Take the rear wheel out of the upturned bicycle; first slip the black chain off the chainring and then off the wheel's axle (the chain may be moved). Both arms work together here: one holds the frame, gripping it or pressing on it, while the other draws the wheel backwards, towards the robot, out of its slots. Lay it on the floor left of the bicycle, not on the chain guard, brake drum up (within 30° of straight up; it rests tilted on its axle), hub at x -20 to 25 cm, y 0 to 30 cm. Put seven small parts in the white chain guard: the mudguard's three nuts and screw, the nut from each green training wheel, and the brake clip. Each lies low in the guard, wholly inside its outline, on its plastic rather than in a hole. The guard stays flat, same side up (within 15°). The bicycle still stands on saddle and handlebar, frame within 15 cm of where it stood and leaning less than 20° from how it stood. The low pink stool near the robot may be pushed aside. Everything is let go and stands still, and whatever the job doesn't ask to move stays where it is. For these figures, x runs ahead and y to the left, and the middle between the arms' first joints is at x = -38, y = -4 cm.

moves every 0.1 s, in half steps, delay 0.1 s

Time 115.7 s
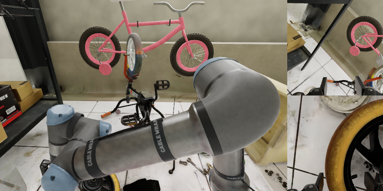C527 R419637343481598496597520514067 L400492384483555582569448550048

R626388553499530492461
R634394556499534490490
R624408551499532490476
R611420547499528492491
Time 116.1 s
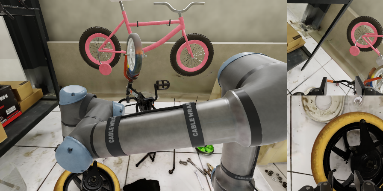C527 R433624349484599498599516502032 L400492384483555582569448550048

R580442533499520494500
R552462521501512496500
R529478512500508498500
R513488506
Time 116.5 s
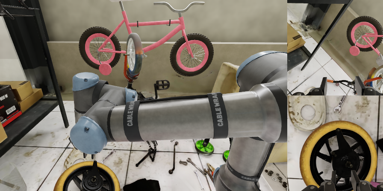C527 R444616354487599499599513493028 L400492384483555582569448550048

R508492503
R504494503
R502496500
R502496500
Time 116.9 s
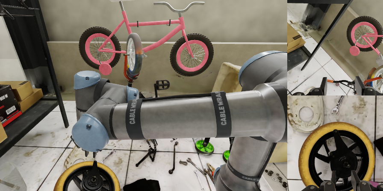C527 R445615354487599499599512492028 L400492384483555582569448550048

hold
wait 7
R511500511500504500500
R539500540498520498500
R586498582496542497500
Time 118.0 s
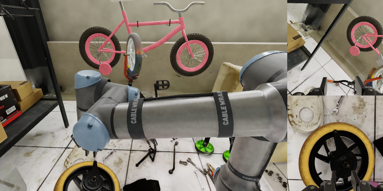C527 R445615354487599500599513491028 L400492384483555582569448550048

R644498628495570495500
R706498663493598493500
R678498635495584495500
R723500641495602493500
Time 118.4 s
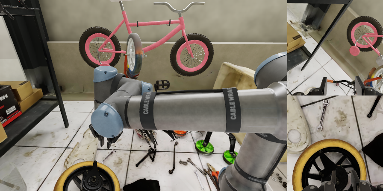C527 R460615368489599501594511466028 L400492384483555582569448550048

R766502636493618493500
R720502606495596495500
R763504598493614493500
R697504565495584495500
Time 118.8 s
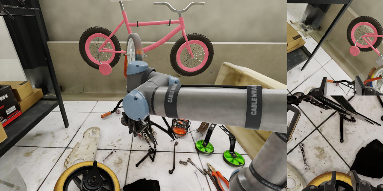C527 R488615384492600502571507430028 L400492384483555582569448550048

R739508556495602495500
R771512540493616495500
R722510528495596495500
R743512510495606495500
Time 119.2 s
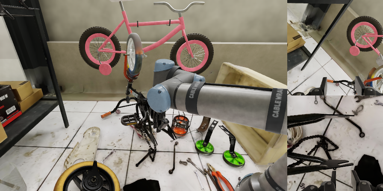C527 R516615392495600502536504407028 L400492384483555582569448550048

R739514490495606495500
R737516475495608495500
R712516466495598495500
R662514467495576495500
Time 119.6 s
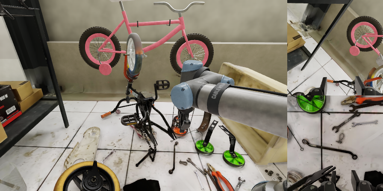C527 R542617392498600502498502400028 L400492384483555582569448550048

R606510476496550497500
R561506484498530498500
R531504492500516500500
R515502496500508500500
